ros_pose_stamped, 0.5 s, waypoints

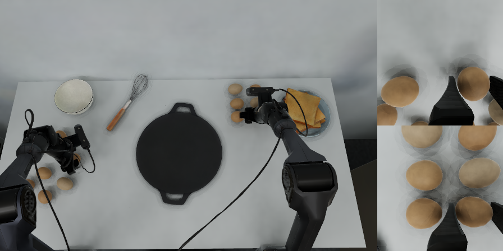R 474 -284 24, 34 0 -94, -1 -100 0, 54. L 327 352 25, -2 0 -100, -89 -46 2, 52. Camera 67 -48 985, 36 1 -93, -2 -100 -1
right_pose: {position: {x: 0.4739, y: -0.2845, z: 0.0237}, orientation: {x: 0.985, y: -0.003, z: 0.174, w: 0.001}}
right_gripper: {position: 0.0543}
left_pose: {position: {x: 0.3271, y: 0.3521, z: 0.0247}, orientation: {x: 0.854, y: -0.520, z: -0.009, w: 0.006}}
left_gripper: {position: 0.0522}

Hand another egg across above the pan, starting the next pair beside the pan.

right_pose: {position: {x: 0.4699, y: -0.2847, z: 0.0186}, orientation: {x: 0.985, y: -0.009, z: 0.171, w: 0.004}}
right_gripper: {position: 0.0582}
left_pose: {position: {x: 0.3275, y: 0.3524, z: 0.0235}, orientation: {x: 0.851, y: -0.525, z: -0.008, w: 0.003}}
left_gripper: {position: 0.0345}
